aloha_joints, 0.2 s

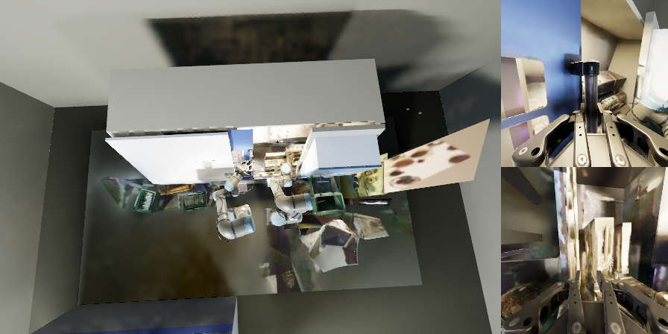R joints -80 -107 -133 -21 88 -84, 477 -283 222, 17 1 -99, 98 6 17, 36. L joints -71 -81 -145 17 37 11, 487 22 553, 76 -59 -27, -55 -80 22, 28. Camera 162 34 2226, 16 0 -99, 2 -100 0
[-1.233, -1.418, -2.531, 0.290, 0.644, 0.191, 0.32, -1.398, -1.869, -2.322, -0.370, 1.529, -1.470, 0.41]

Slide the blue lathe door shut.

[-1.242, -1.421, -2.529, 0.296, 0.652, 0.185, 0.31, -1.403, -1.804, -2.388, -0.352, 1.528, -1.475, 0.41]
